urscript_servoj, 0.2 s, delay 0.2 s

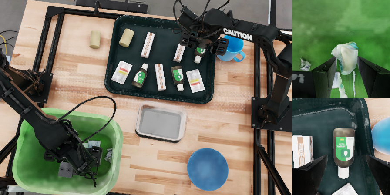R joints -35 115 82 -58 14 66, 245 -189 59, 19 -16 -97, -21 -97 12, 65. L joints -40 97 66 -45 14 48, -256 222 97, -33 0 -94, 0 100 0, 33. Camera -222 -1 953, 25 2 -97, 12 -99 1
servoj([-0.6031, 2.0060, 1.4279, -1.0109, 0.2429, 1.1502]) # right
rq_move(46) # right
servoj([-0.6909, 1.6892, 1.1494, -0.7897, 0.2530, 0.8398]) # left
rq_move(151) # left

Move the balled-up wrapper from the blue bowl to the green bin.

rq_move(45) # right
servoj([-0.6853, 1.6930, 1.1474, -0.7903, 0.2642, 0.8454]) # left
rq_move(255) # left
